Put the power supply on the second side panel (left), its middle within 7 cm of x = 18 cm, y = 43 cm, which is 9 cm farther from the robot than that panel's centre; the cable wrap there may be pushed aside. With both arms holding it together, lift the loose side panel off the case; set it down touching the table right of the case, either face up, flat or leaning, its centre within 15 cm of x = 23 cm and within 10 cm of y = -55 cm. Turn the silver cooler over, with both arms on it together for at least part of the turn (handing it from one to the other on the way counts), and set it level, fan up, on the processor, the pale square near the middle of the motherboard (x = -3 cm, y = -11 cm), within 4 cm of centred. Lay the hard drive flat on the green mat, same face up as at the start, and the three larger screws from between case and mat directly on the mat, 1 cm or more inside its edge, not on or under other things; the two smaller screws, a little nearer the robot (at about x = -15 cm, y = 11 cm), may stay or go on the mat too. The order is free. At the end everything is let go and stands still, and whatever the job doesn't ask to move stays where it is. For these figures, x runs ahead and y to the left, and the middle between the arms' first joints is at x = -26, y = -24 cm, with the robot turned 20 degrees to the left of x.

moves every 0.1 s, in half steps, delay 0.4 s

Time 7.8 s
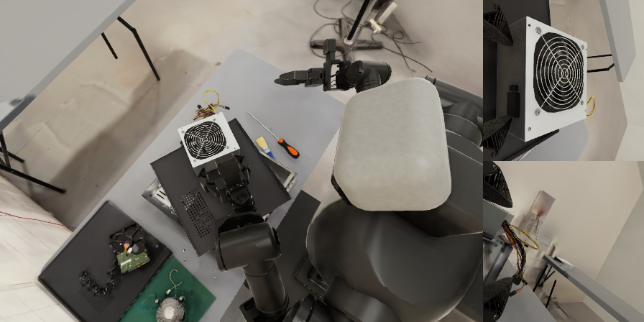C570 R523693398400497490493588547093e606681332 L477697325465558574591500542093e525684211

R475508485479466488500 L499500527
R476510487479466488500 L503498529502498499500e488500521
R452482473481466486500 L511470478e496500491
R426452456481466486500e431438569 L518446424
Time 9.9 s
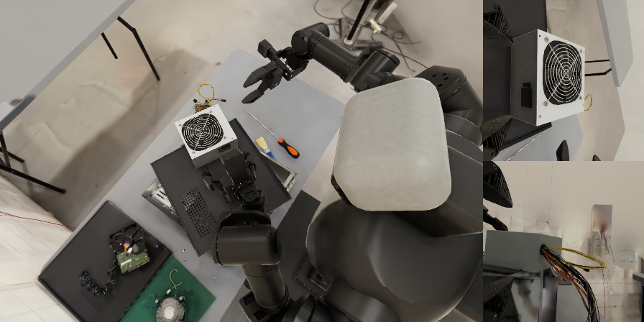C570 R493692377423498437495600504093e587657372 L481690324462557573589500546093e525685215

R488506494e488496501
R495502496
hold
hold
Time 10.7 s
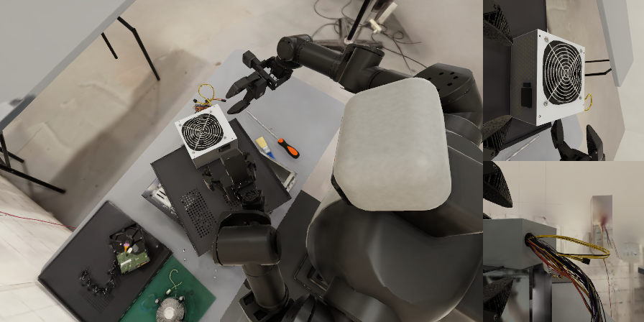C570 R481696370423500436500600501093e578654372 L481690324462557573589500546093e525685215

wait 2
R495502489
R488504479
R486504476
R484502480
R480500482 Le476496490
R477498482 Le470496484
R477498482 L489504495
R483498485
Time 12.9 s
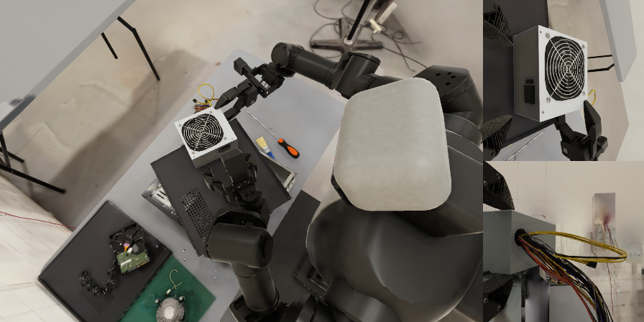C570 R473696362423501436499600503082e577657369 L482690323467559573591500541093e517683213

R485460489529480521490 L481470484492520503500e404446477
R486462487528480522490 L483470483493520505500
R489466488526480523490 L487472482492520503500
R491466487526480523490 L489468484492520503500e425434479
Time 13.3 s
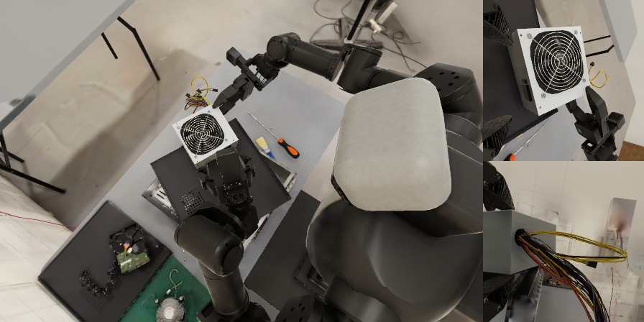C570 R471690360430505429487597520082e577653372 L482683320479562575597502526093e500678213

R494468485526482523490 L487470485492520503500e428430477
R497470485526482523490 L489470481492522503500
R504474485524484525490 L490470492492522503500
R510476483523488526490 L486468505493520505500
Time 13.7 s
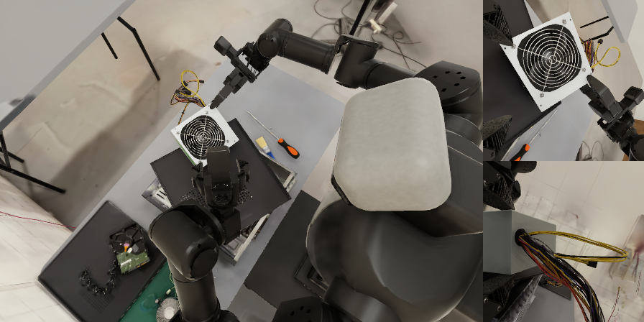C570 R469684357439509421469589534082e573649374 L481677317490566575599503510093e484667210

R517482483519494524490 L488474508492518503500e452432501
R522484482516498520490 L490478507494516502500e463440499
R523486484515500519490 L491482504495516503500
R523488484515500519490 L493480505494516502500
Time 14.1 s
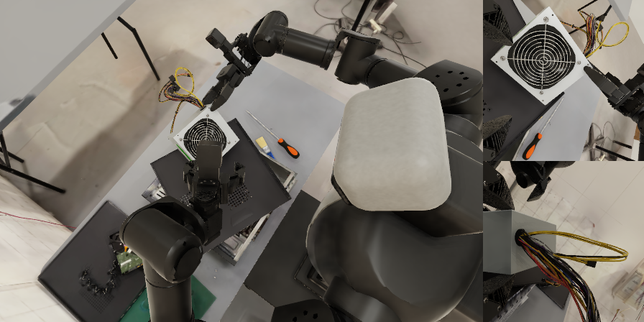C570 R469678354447514416450574544082e574647376 L480671315502569572600504493093e472655208

R525490483515498519490 L497478507496516501500e473448504
R523492484514498517490 L493480507497514502500e474444494
R523494484514500517490 L492492503494514502500
R525494483515500519490 L496498505494516502500
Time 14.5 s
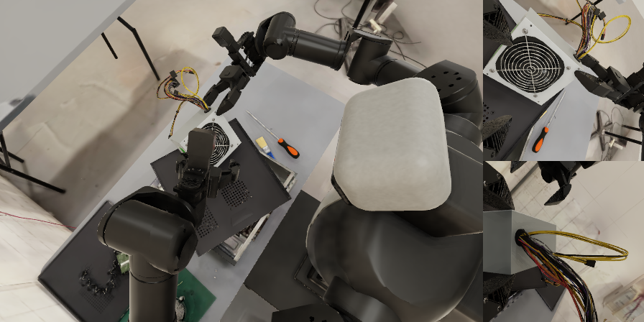C570 R472676350446517418440560552082e584649377 L479667316510573568598505480093e465645208

R523496484514500517490 L496500505494514502500
R523498484513500515490 L497502502494514502500e485442489
R525500483514500517490 L496500505494516502500e485440489
R523500484514500517490 L488504501494514502500
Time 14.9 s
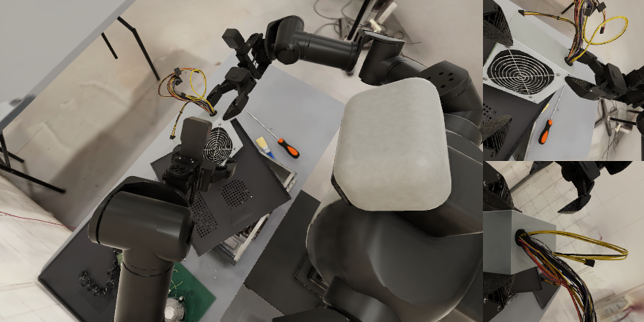C570 R476674347444518419432546557082e593650377 L478664318517575564595504469093e461635209

R522502482516500516490 L493506505494514502500
R524504481516500516490 L493510505493514500500
R523506484513498515490 L496510505494514499500
R525506483513498515490 L496512505496516501500
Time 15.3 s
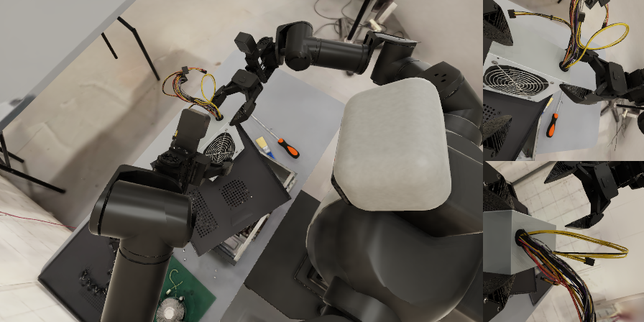C570 R480674343441519421428531562082e601651377 L478664320524577559591504458093e458626208

R525508483516500516490 L497512507494518502500
R520508486512500514490 L497510507494514499500
R516508489510500510490 L497510507494516499500
R516510489510500510490 L494514509493520500500
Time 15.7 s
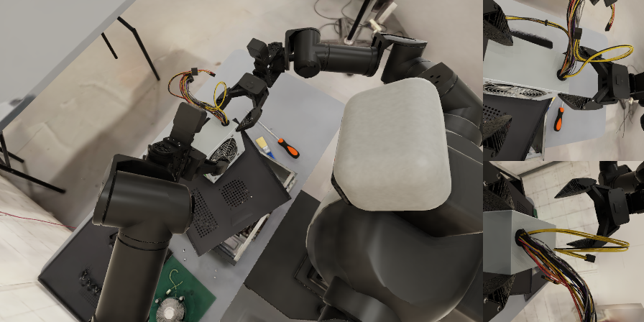C570 R484674340439520423425516564082e608651376 L476665321530579553586503448093e457622210

R513508494506500505514 L497510507496512501500
R506506498503500501511 L499504503
R503504501502500499510
R503502501502500499505
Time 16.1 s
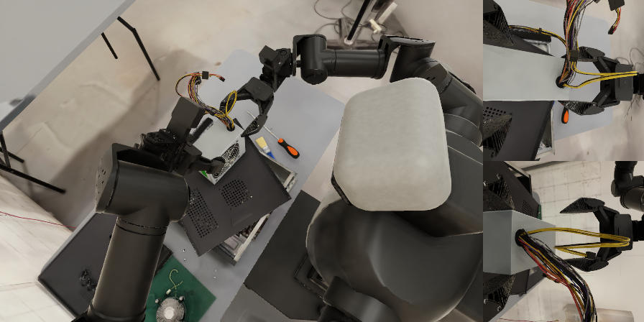C570 R488675337437520425424502565082e613650375 L476667322536581546578501438093e456620212

R501502502
R501502502
hold
hold
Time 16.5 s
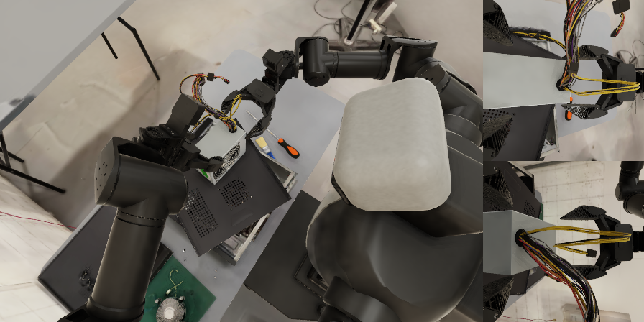C570 R489675336437520425424500565091e615650374 L476668322537582543576500435093e456619214

R506502508
R512502514
R514500517
R513500515
R510500515
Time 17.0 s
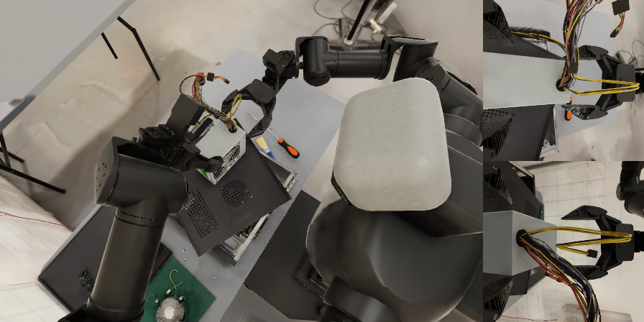C570 R489675336437521425424500565092e615649375 L476668322537582544576500435093e456618214

R508502512
R518488522 L500488500
R528474534 L500474500
R520480525 L498478501
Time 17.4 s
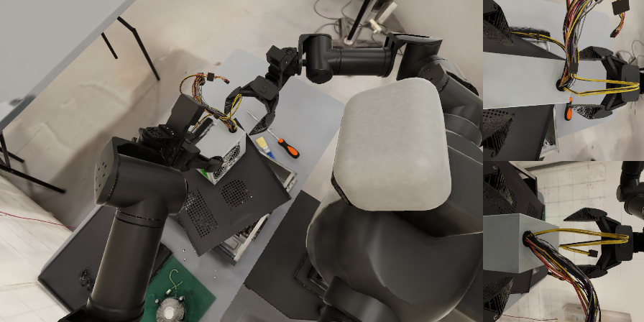C570 R491675339437521425424499565092e617648375 L476668322537582544576500435093e456618214

R507494507 L499490503
hold
hold
hold
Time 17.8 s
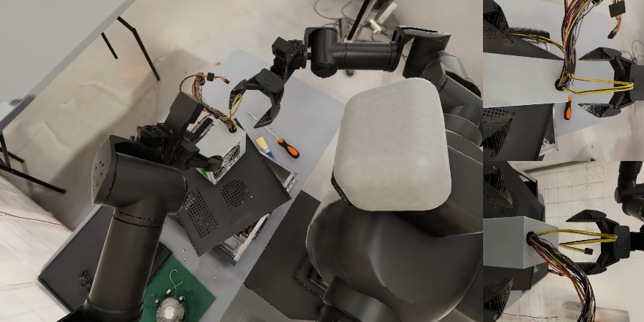C570 R495673344437521426424500565092e619644376 L475666322537582544576500435093e456617214

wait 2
R508500509494502495500 L505510504
R515500519489504488500 L510520508
R517504525490504485500 L514528510
R518502526488504486500 L516528509
R513502518492504491500 L512520506
